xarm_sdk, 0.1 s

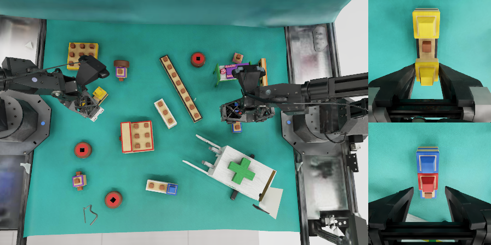R 15 -229 55, -2 -2 -100, 8 -100 1, 48. L 50 261 43, 0 0 -100, -60 -80 0, 30. Camera -145 -12 826, 18 -5 -98, 0 -100 5
right.set_servo_cartesian([14.6, -228.7, 54.7, 179.1, 1.0, 4.4])
right.set_gripper_position(618)
left.set_servo_cartesian([50.0, 261.0, 43.3, 179.9, -0.2, -36.8])
left.set_gripper_position(390)

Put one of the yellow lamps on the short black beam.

right.set_servo_cartesian([14.5, -228.8, 54.7, 179.1, 1.0, 4.4])
right.set_gripper_position(624)
left.set_servo_cartesian([48.5, 263.0, 41.8, 180.2, -0.1, -37.4])
left.set_gripper_position(0)
